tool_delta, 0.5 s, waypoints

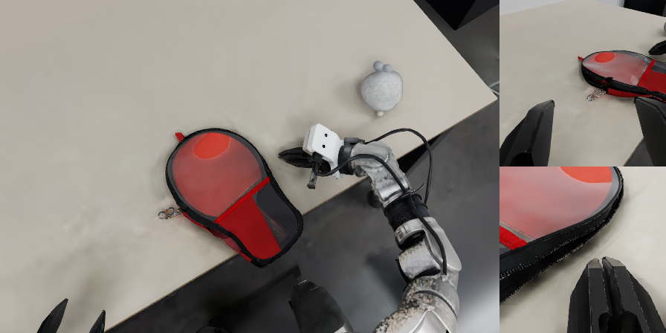R 64 818 314, -88 42 22, 25 1 97, 0. L -223 668 35, 28 23 93, 96 -3 -29, 50. Camera 844, 0 94 34, 100 0 0

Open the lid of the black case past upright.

R491498498500499501500 L507494493501503501501
